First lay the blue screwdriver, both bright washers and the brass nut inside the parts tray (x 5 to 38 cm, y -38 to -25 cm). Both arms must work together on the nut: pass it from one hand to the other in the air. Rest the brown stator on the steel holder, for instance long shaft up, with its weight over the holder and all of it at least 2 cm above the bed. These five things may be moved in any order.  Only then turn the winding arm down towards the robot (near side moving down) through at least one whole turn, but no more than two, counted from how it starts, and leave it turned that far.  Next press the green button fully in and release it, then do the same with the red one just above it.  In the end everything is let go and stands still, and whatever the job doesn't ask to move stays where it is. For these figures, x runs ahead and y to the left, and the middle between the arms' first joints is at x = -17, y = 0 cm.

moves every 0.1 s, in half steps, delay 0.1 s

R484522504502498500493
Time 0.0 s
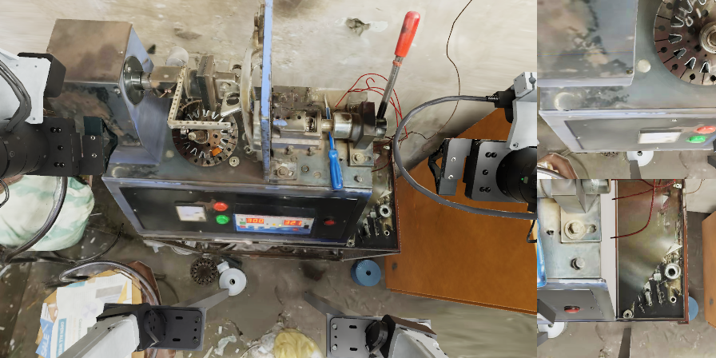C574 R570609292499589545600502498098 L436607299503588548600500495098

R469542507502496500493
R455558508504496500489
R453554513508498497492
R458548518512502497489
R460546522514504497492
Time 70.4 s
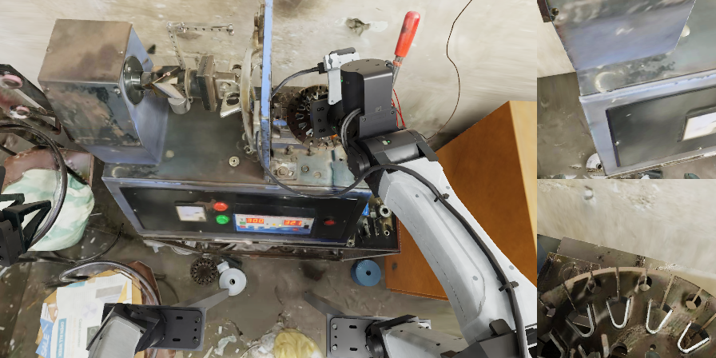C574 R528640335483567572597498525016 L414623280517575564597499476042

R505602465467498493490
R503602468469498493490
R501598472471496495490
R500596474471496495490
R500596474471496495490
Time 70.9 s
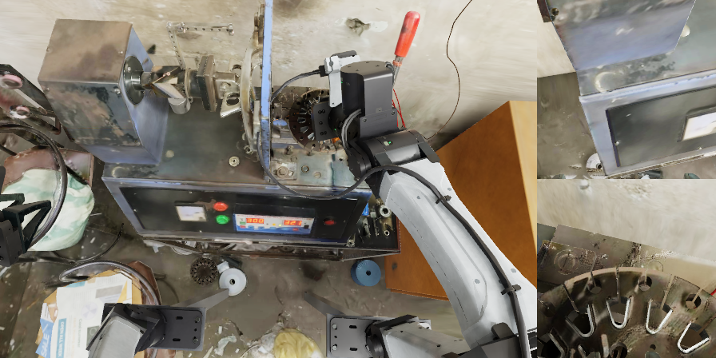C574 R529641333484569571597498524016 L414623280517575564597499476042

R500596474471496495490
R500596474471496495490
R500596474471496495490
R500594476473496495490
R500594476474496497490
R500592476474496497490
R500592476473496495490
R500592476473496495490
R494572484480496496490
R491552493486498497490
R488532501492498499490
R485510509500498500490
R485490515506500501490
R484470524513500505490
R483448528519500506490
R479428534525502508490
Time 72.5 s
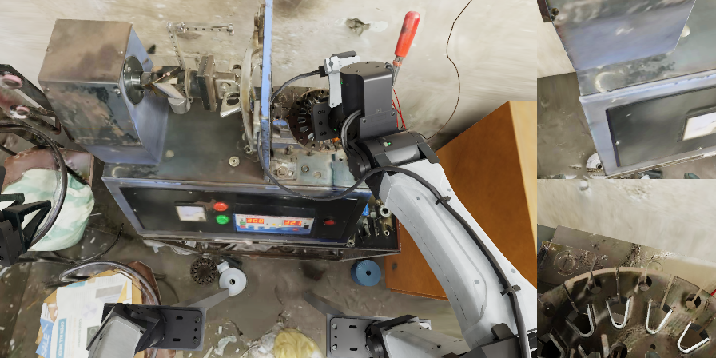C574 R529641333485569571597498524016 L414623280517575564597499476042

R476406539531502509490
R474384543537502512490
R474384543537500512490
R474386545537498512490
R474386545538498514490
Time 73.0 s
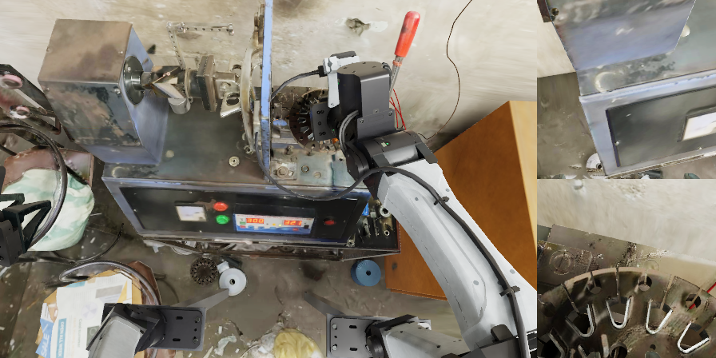C574 R529641333487569571597496522016 L414623280517575564597499476042

R472388543538498514490
R472390543538498514490
R472390543538498514490
R472390543538498514490
R472390543538496514490
R471404533531498513490
R474422523527500511490
R474442519521500510490
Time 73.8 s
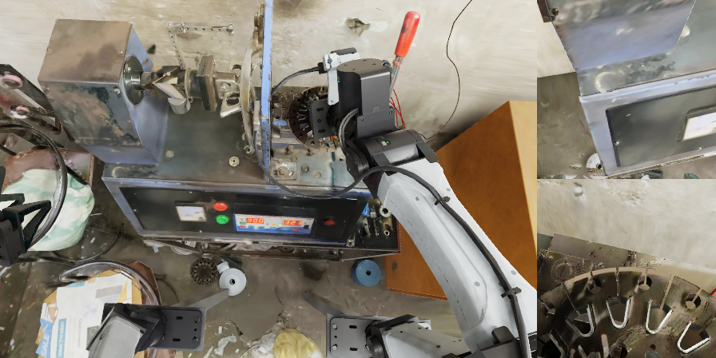C574 R528639334487568572598496522016 L414623280517575564597499476042

R476454518519502508490
R477466516515502507490
R481476516513502507490
R485488515509502505490
R489498513506502503490
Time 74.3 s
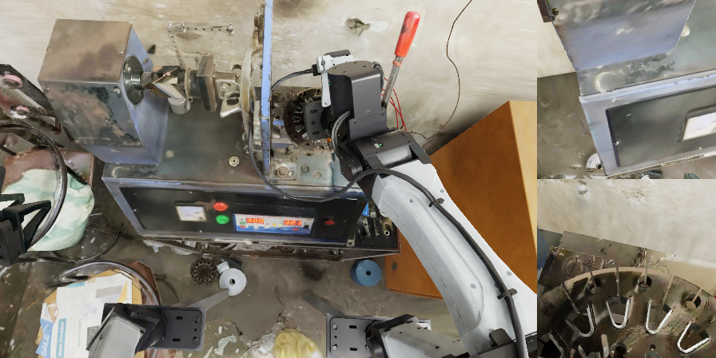C574 R526640333487569572598497521016 L414623280517575564597499476042

R491496515506502503490
R491504513504500504490
R489510511502500502490
R489514511
R489512513
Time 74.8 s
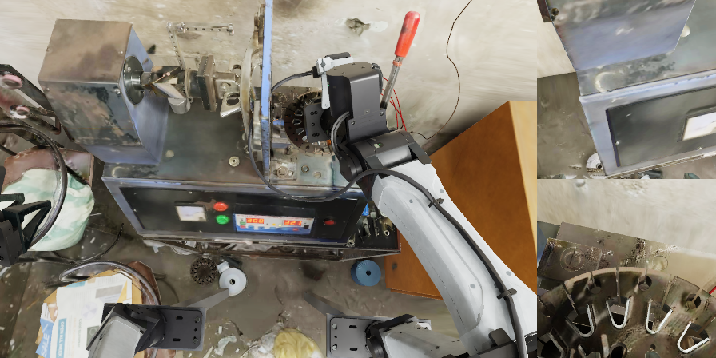C574 R526641332488570570598497520016 L414623280517575564597499476042

R489516511502498502490
R489518511500498502490
R489524509
R491530507498498500490
R491528507
R491528507
R491528507
R491528507
R491528507
R491528507
R490528505
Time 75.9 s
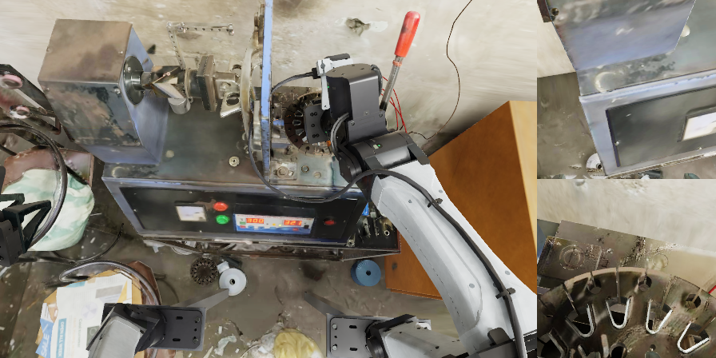C574 R526641332488569571598497520016 L414623280517575564597499476042

R492528503
R494528501494498501490
R494528499494500501490
R494528499492498499490
R497536494490498499490
R499546490486498497490
R501554486484498496490
R502562480480498496490
R504570476477498494490
R505578471473498493490
R505578471473498493490
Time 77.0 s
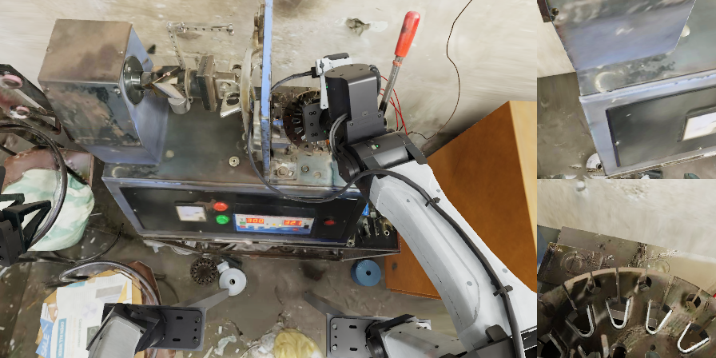C574 R526641333488569572598497520016 L414623280517575564597499476042

R507584467471498493490
R509590463469498491490
R508594459467498491490
R510600457465498489490
R512604453463498489490
R513610449459498488490
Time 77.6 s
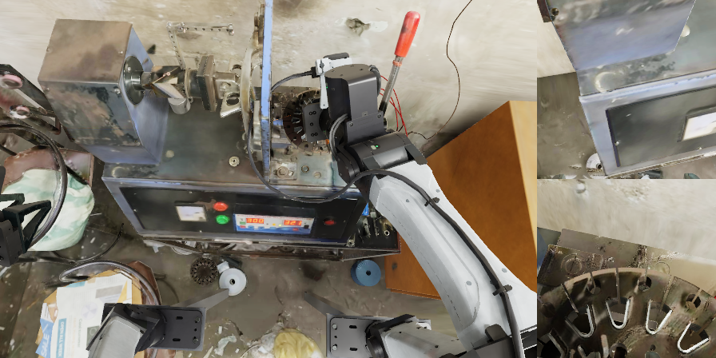C574 R526641333487568572598497520016 L414623280517575564597499476042

R513610449459498488490
R513610449459498488490
R513610449459498488490
R513610449459498488490
R513610449459498488490
R513610449459498488490
R513608449459498488490
R513608447459498488490
R513608447459498488490
R513608447459498488529 L522512504500498500500
R513608447459498488529 L545524508502496498500
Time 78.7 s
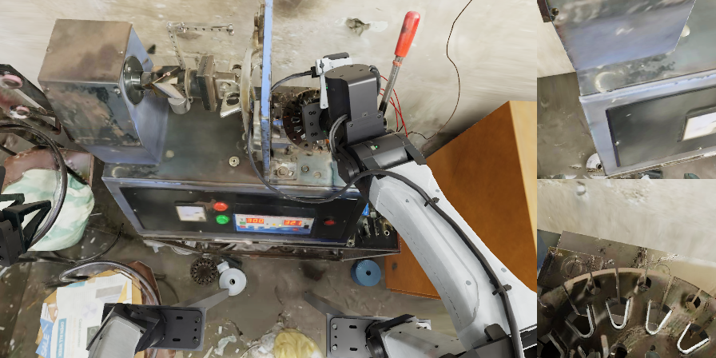C574 R526641333487568573598497520018 L414624280517575564597499476042

R515608446457498488523 L563534510502494500500
R516604440457498488500 L561534512504490502500
R516588440459498488500 L548532516504486502500
R516582440461498490500 L538530518504482502500
R517554428465498489500 L526526520504480502500
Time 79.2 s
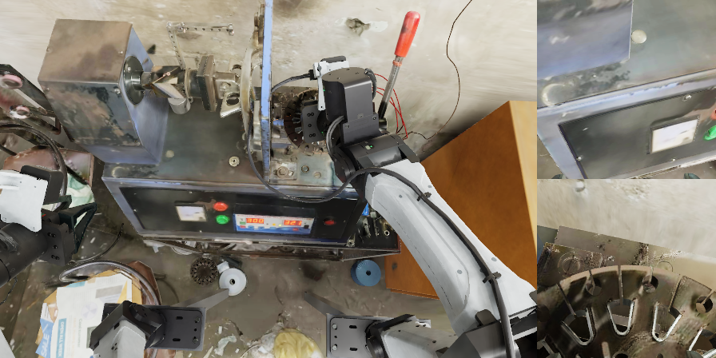C574 R525644334488568572598497520043 L430631281519573565596498474042

R520528416467498491500 L522522520504480502500
R520524414469498491500 L506514518504482502500
R523506403471498493500 L504514518504482504500
R526506395471498495500 L508514519504482504500
R525532401465498491500 L507512515504486504500
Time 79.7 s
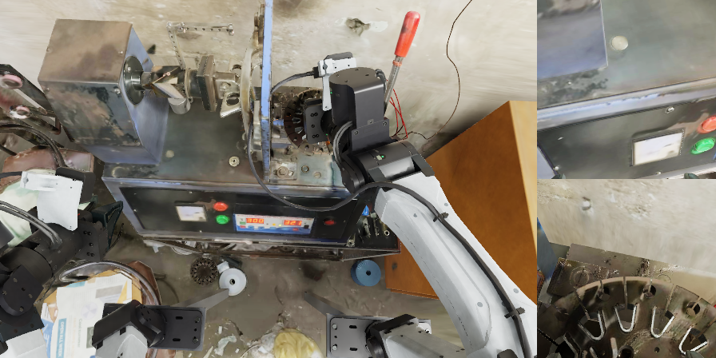C574 R526635330486563576598497521043 L437635282517573567597498477042

R526540393466494497500 L506512518504484504500
R525548385466490501500 L506510518507484505500
R530554373467484507500 L514514519507486505500
R528544371471480513500 L516514521506484503500
R528546375473478515500 L512510523508482503500
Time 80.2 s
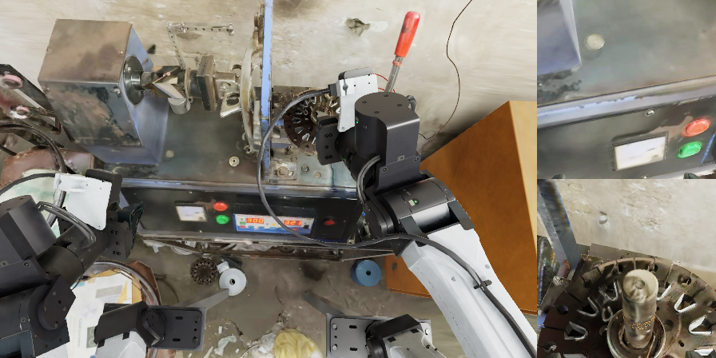C574 R528626319479557579597502525043 L444639283517573567597498477042

R520554376473474513500 L512510523508480503500
R510568372469470513500 L510508523510480503500
R504580369465468513500 L510508525512480503500
R499592365461468512500 L511508527512478503500
R493596364457468512500 L513506527512480503500
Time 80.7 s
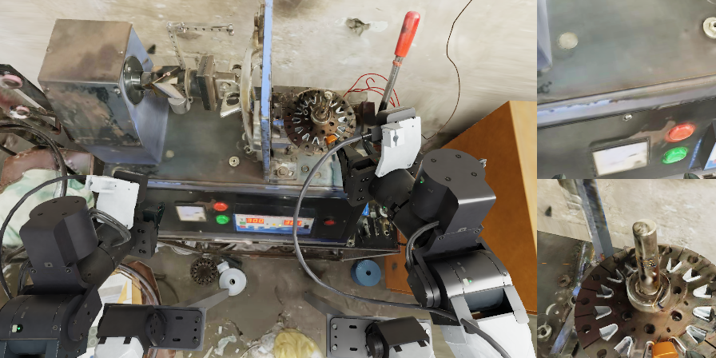C574 R533621303464546581593511535043 L451644284516573567598498479042

R490594391457474508500 L502496526512480503500
R486594391455474510500 L503496528514480503500
R485596385455472512500 L509502527514480501500
R486602371453472515500 L523512526512482501500
R486598391453476511500 L510506525510482501500
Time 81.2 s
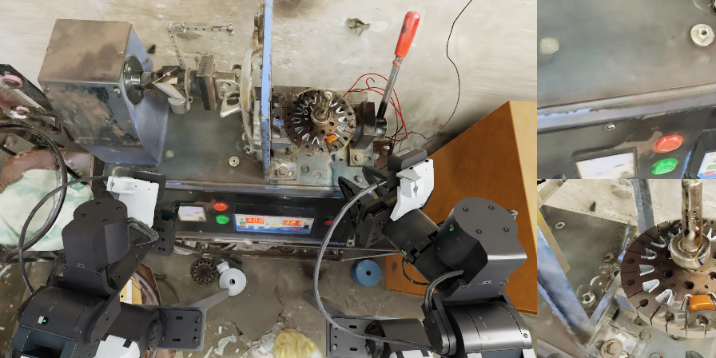C574 R534622289451541577587516546043 L457647285514572568598499481042

R479590387455474514500 L509502529512480501500
R477588384455472516496 L517502531514480501500
R479594369454472521500 L529510529516482500500
R473588360456468522500 L537516529514482499500
R469582384454472521500 L517504529516478498500
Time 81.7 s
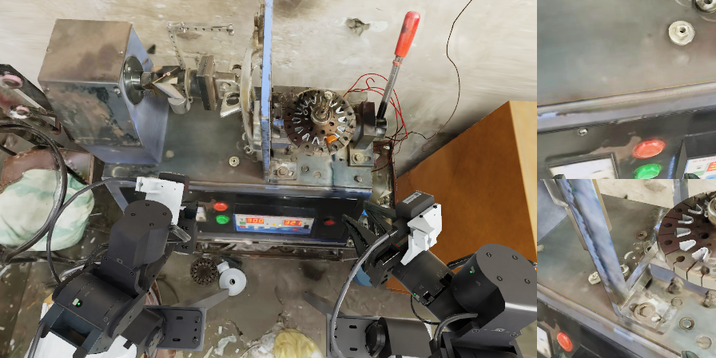C574 R535625274443537573582518555040 L465652286512573568598500482042

R462580381454468526500 L521500532518478496500
R460570401454472524500 L531504533520478496500
R464560417456480526500 L547514534520480496500
R457546430460480526500 L550518539520478496500
R462540439462484524500 L542520544520476496500
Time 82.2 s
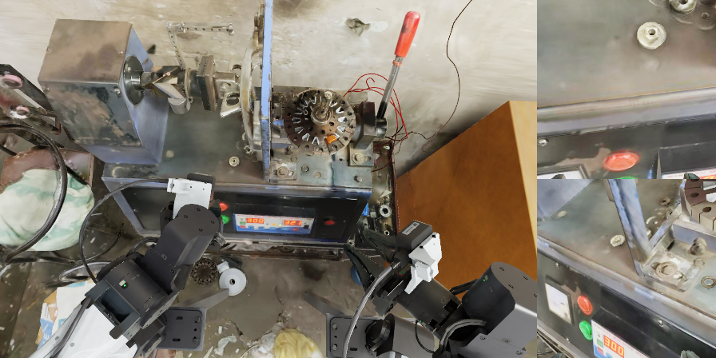C574 R535630266437540567577521560040 L475659288508572568599502485042

R467540445462488524500 L533516551520478494500
R469538449462490524500 L527510556523480492500
R471538451460492524500 L522514560521482492500
R471538451460492524500 L518518561520486494500
R471538451460492524500 L510518563518488494500
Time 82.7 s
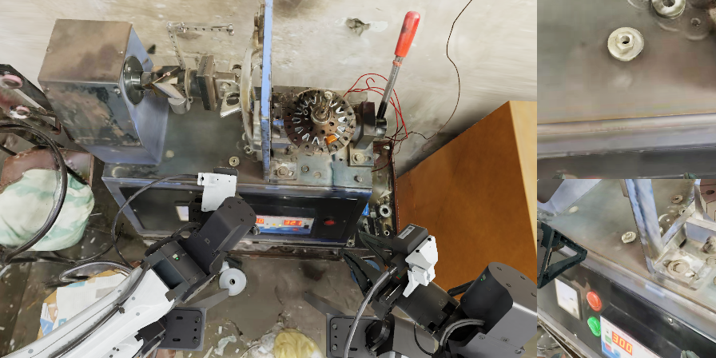C574 R534630265436540566576520562040 L481666294504571570600503491042

R471538451460492524500 L504514562518490494500
R471538451460492524500 L499506554516492494500
R471538451460492524500 L500502546514496497500
R476538454462494522500 L502500540512498497500
R480536458464496518500 L502500538510498499500
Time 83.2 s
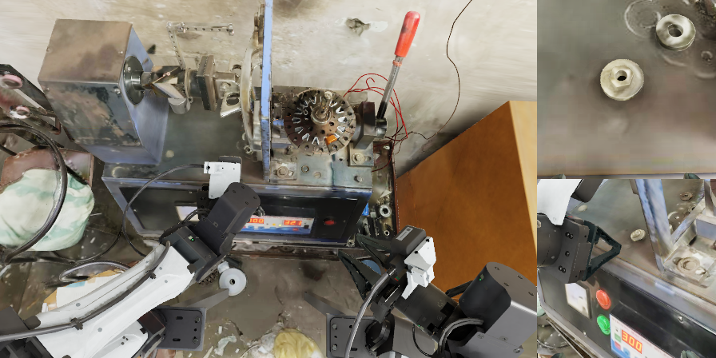C574 R533631264434539564574524563040 L482672302503569572600501495042

R484530463467498515500 L503498536510498499500
R487526467471498513500 L503494534510498499500
R487526469473500513500 L505490536510498497500
R487524469473500513500 L506488538512498497500
R487524469473500511500 L506486538512498497500
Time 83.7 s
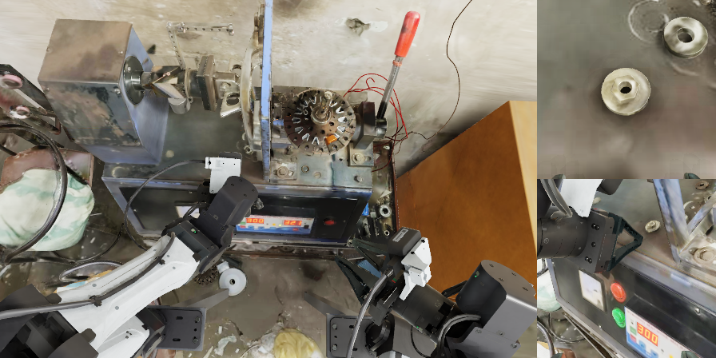C574 R532632263431540561572528564040 L481675305503569572600501495042

R489522471473502511500 L505484532512498499500
R489524471473502511500 L505480528512498499500
R489524471473502511500 L506480524510498499500
R489524471473502511500 L504480522510498499500
R489524471473502511500 L504482522510496499500
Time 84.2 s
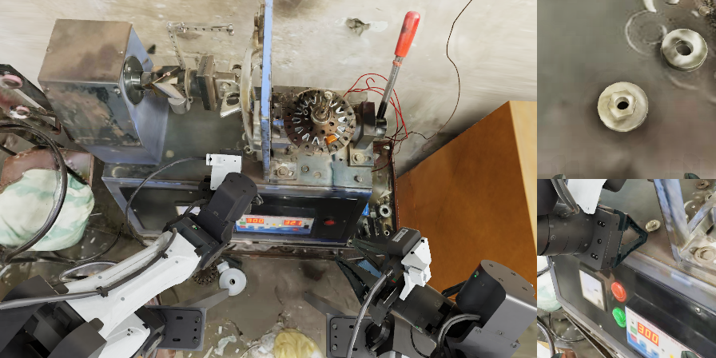C574 R532632263431540561572528564040 L482675307504569573600501494042

R491524471473502511500 L502484520510496499500
R491524473473502511500 L502484520510496499500
R491522473475502510500 L500484520510496499500
R489520473477500510500 L500484520508496499500
R492520475477502510500 L500484518508496499500
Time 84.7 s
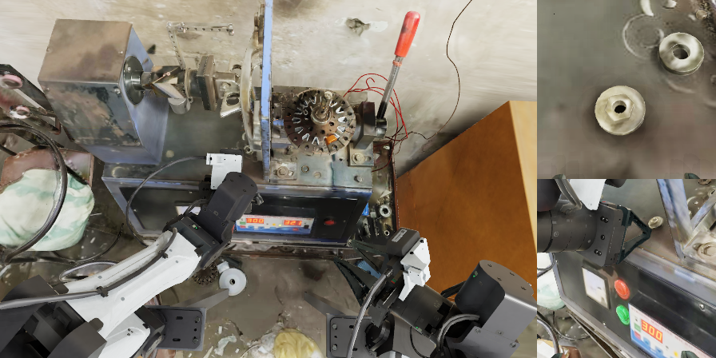C574 R531632262431540560572529563040 L482675307504569573600501494042

R490520475477500510500 L500484518508496499500
R490520475477500508500 L500486518508496499500
R490520475477500508500 L500484518508496499500
R492520477477502508500 L500484518508496499500
R494520476479502508500 L500484518508496499500
R494520476479502508500 L500484518508496499500
R494520476479502508500 L500484518508496499500
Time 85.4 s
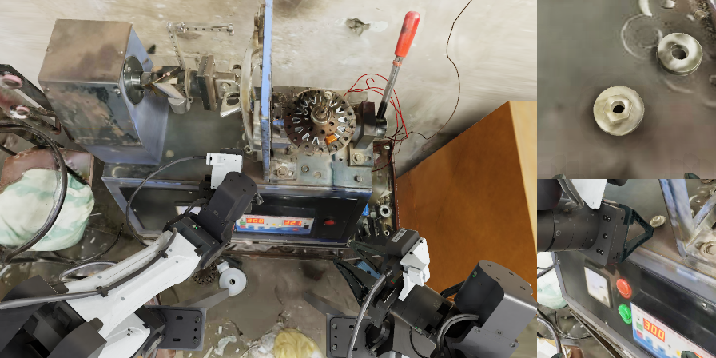C574 R531632262431540559572530563040 L482675307504569573600500494042

R492520475479502508500 L500486516508496501500
R492520477479502508500 L499490512508496501500
R492520477479502508500 L497496508506496501500
R494520476479502508500 L495496507
R494518476479502508500 L494498505
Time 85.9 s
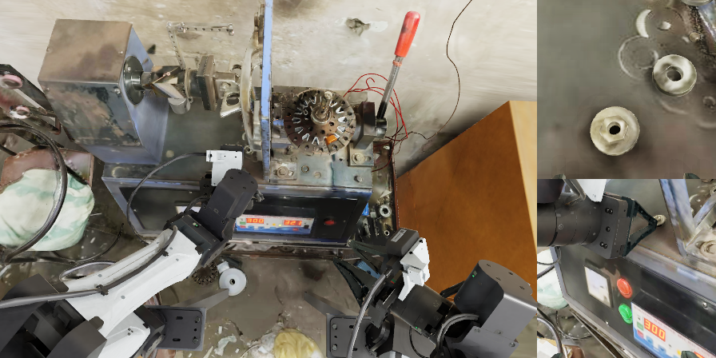C574 R531633262431541559572530563040 L483673309505567574600499494042

R494518476479502508500 L494498503
R492518477479502508500 L494500503
R492518477479502508500 L494500503
R492518477479502508500 L493502511
R494518478481502508500 L494504519
R494518478481502508500 L495506527
R494518476481502508500 L497504530
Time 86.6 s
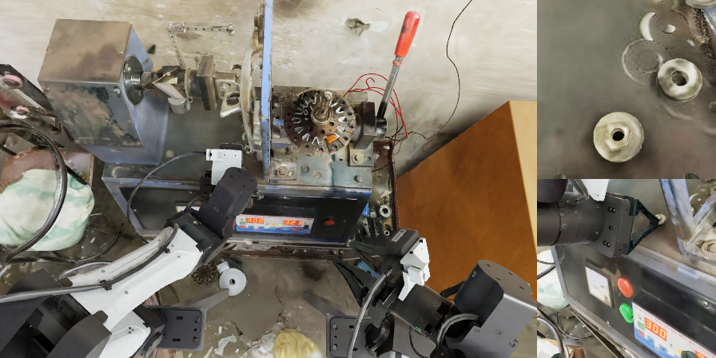C574 R531633262430541559572531563040 L482674310504567574600500495042

R492518477481500508500 L501504530
R492518477481500508500 L503504528
R492518477481500508500 L504508522
R492518477481500508500 L506512518
R492518477481500508500 L505508512
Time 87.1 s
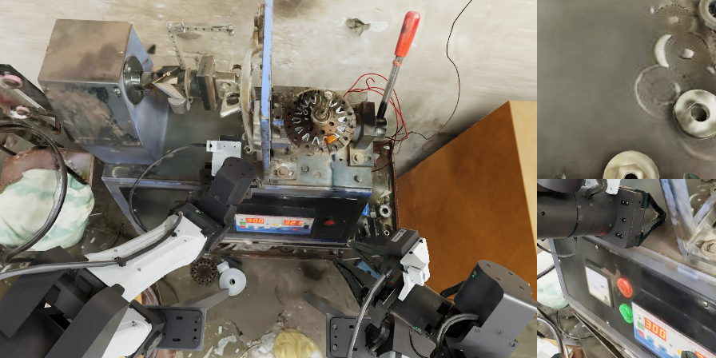C574 R531633262430541559571531563040 L482676315502566575600501497042

R492518477481502508500 L505510510
R494516480482502506500 L505510510
R494512484484502506500 L505510508
R495510486486502505500 L505514506
R497508486488502505500 L503514506
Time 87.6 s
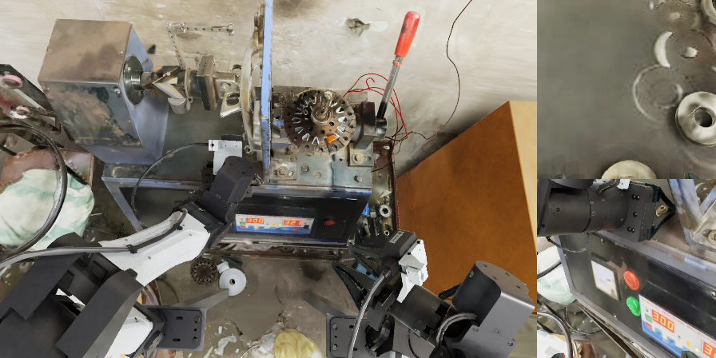C574 R531634261430542558571534562040 L482678316502566575600501496042

R497508486488502503500 L503512506
R497508486488500503500 L500510502
R495508488490500503500 L502504500
R495506488490500503500
R495506490490500503500 L500504498
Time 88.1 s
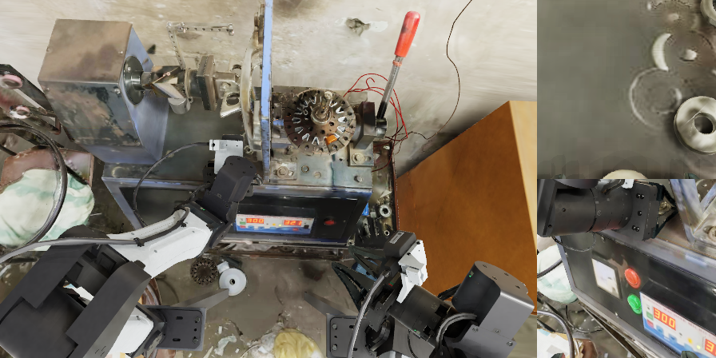C574 R531634260430542557571535561040 L482679317503566575600500496042

R497506490490502503500 L500506498
R497506490490502503500 L500506498
R497506490490502503500 L500506498
R497506490490502503500 L500506498
R497506490490502503500 L500506496
R497506490492502503500 L500506496
R499504492494502503500 L498506496
R499504494 L498506496
